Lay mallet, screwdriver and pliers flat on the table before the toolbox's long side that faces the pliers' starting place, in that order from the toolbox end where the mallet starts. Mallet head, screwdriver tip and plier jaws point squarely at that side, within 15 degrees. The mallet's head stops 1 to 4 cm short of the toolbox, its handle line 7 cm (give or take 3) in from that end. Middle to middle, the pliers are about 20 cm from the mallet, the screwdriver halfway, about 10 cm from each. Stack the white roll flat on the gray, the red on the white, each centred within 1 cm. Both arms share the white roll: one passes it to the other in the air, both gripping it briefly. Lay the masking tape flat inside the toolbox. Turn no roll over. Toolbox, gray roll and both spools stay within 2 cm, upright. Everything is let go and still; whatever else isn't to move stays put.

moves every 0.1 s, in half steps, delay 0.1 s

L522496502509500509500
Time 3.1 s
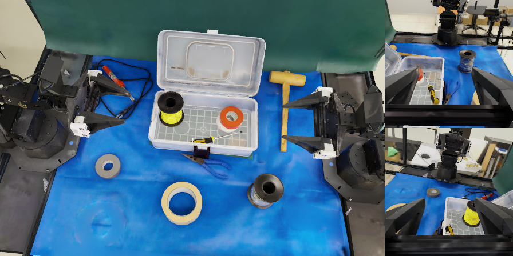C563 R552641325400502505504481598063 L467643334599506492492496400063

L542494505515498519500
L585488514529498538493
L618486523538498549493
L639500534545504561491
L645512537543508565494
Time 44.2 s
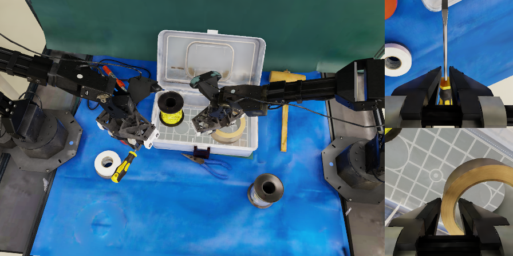C563 R520703350493599512590501543020 L468678324517597482587477457004

R500504496
R498504498
R498504496
hold
hold
hold
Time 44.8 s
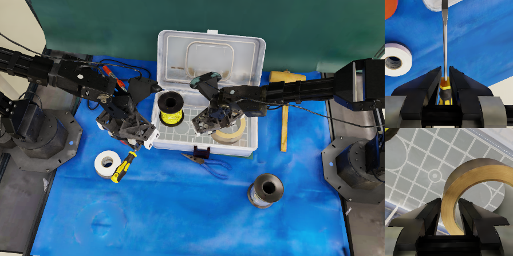C563 R520704350494599512590501543020 L468678324516597482587478457004

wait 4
R498498500500500502514
R498498502500500502514
R498496500500500502510
hold
R502476498 L517512489500496500497
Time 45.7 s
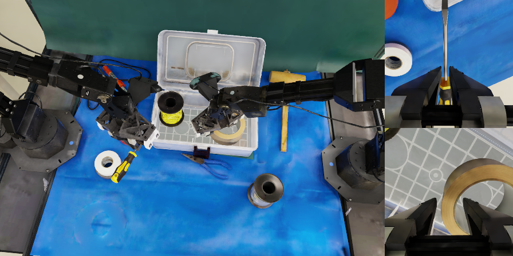C563 R520704350493599512590501543033 L468678324516597482587478457004

R502458494 L530522476500494500497
R501420492 L558540450500486498497
R501394488502502504500 L583552426502480496497
R537388515513510509500 L600562410502472496497
R569394539521518512500 L605566406502468494497
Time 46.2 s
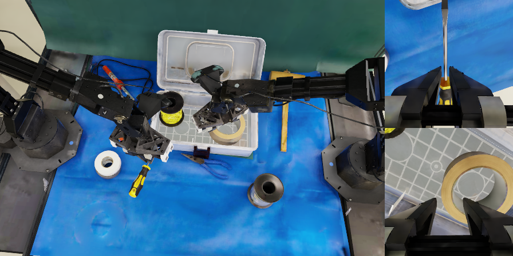C563 R522690349493599514591501541033 L480690314517598486594480472004

R609428566529526512500 L607566406502468494497
R630458581533530512500 L607566406500470494497
R641484590537534509500 L590558419500480494497
R641492590541534507500 L574552436500488494497
R643506588542534503505 L545538461500496494497
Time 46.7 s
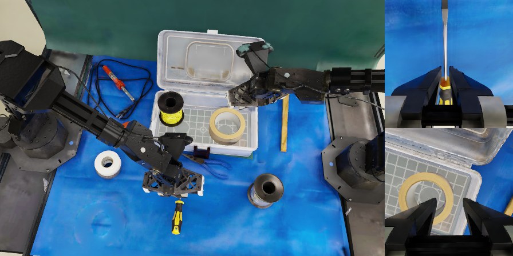C563 R544679363489592538598503521033 L498706298520598491598479493004

R643516586544534501505 L524528478
R641536584542532499505 L513508487
R636552580540530495500 L509494489
R611582564531524492500 L505492492
R588600548527518490500 L505492492
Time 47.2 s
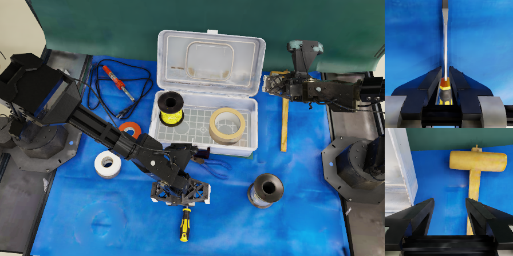C563 R573684381501575566600505493039 L501712296522597492597478495004

R556596526517510489500 L503490492
R535580511509504487500 L503492492
R520550503503500488500 L504492494
R518528499499500490500 L502494496
R516516497499500492500 L504494500
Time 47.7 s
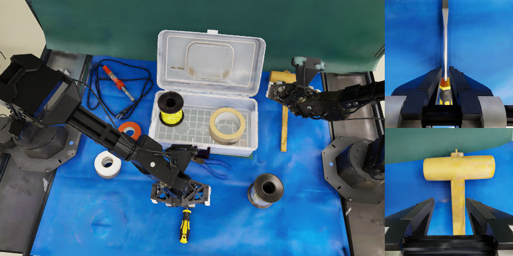C563 R580698387507566575599505486039 L502711295522597491597477494004

R518514499499500492500 L504494502
R518514499497502492500 L502494500
R518514497497502492500 L502496500
R514510499500502494500
R512506499 L502496500
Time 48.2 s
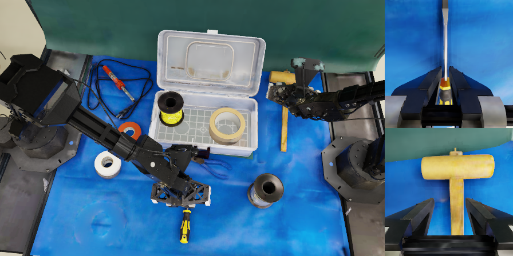C563 R581700387509566574599502486039 L502711295522597491597477494004

R506502500
L502496500
hold
L502496500
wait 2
R503516492 L500498500500500500516
R503530486500498500500 L498496500500500500516
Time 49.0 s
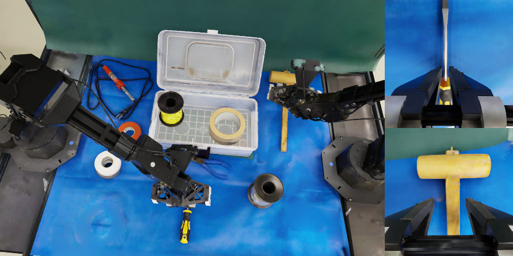C563 R582700387510566574599501486039 L502711295522597491597477494005

R504540494 L498496500500500500512
R500544504 L500500500
R501536514 L494482502
R501528520 L488460505
R503516514 L493442519500508502500
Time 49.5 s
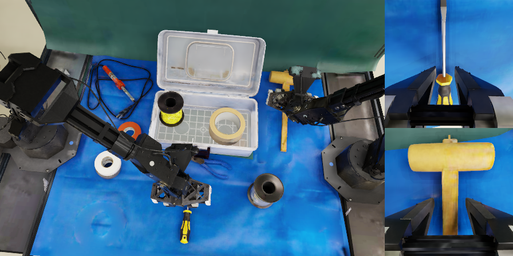C563 R583709388510566575599501486039 L502707295523597491597476494018

R498506506 L500438528500520504500
R496500502 L513458539501546510500
R494500500 L523476546501566514500
R496500500 L525494542501576516500
R496498500 L521512537503580518500
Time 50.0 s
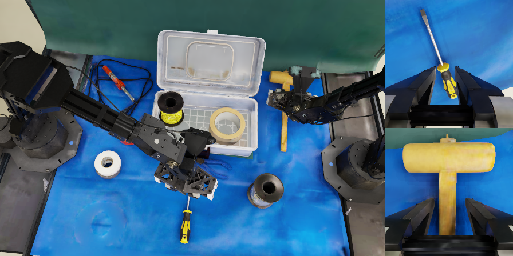C563 R584710388510566574599500487039 L504697300515598485590480461018

R496498502500500502466 L518516531505582520500
R496500502500500502466 L518516529507584520500
R496498502500500502480 L518514533509582515500
R496498502500500502484 L518512533511584513500
R496500502500500500484 L519512535515582513500
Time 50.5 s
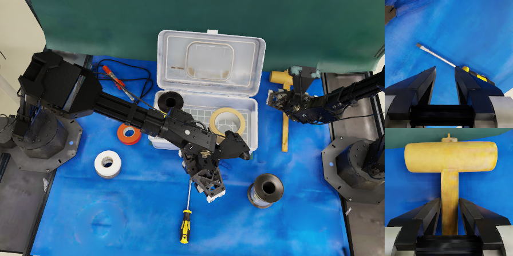C563 R583710388509566574599501487022 L509697305494599487546491411018

R498498502500500500484 L521512535515582513500
L523510534517584509505
L523510534517584507505
L522510532516582505500
L524510532516582503500
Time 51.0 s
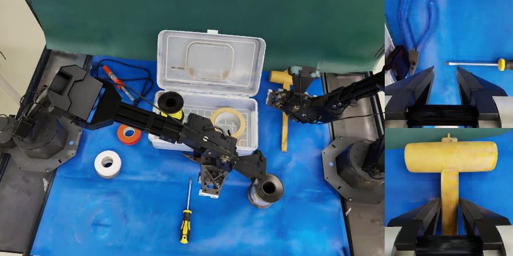C563 R583710389509566574599501487022 L515697314487599508474504404023

L524510528514566501500
L522510524510550499500
L513510517506526500500
L505512508502512502500
L500512504
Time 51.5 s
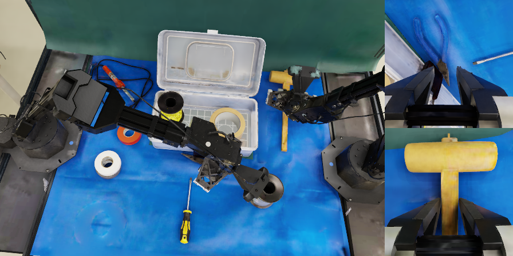C563 R583710389509566574599501487022 L519697317492598518443510419023

L500512502
L500510500
L500512500
L500508500
L500506500
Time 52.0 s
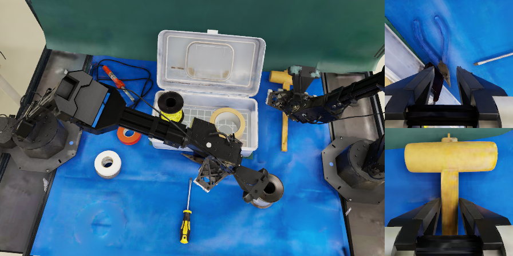C563 R583710389509566574599501487022 L519698318491598518442509419023

hold
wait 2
L508520497
L514540493
L514558499
L512562501
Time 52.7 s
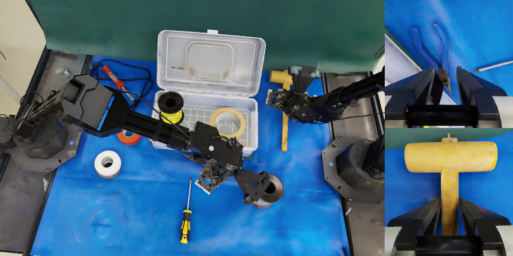C563 R583710389509566574599501487022 L520703317490598518441509420023

L506554504
L500544506
L496528506
L494516506
L494510506
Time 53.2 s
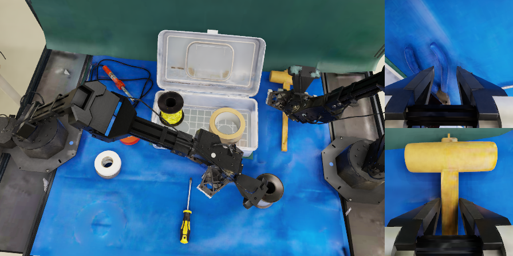C563 R583710389509566574599501487022 L522711317492598518440509420023

L495506508
L492508505
L494506506
L494504506
L496504504
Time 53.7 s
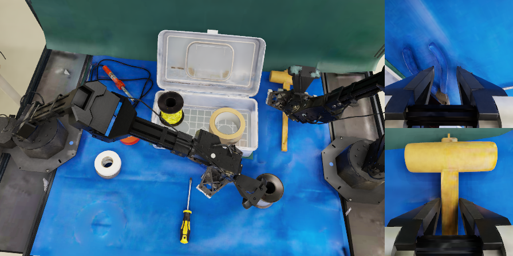C563 R583710389509566574599501487022 L521712317491598518440509420023

L500500506500498500477
L500500502500498500477
L500500500500498500490
L500500498500500500492
L498500498500500500492
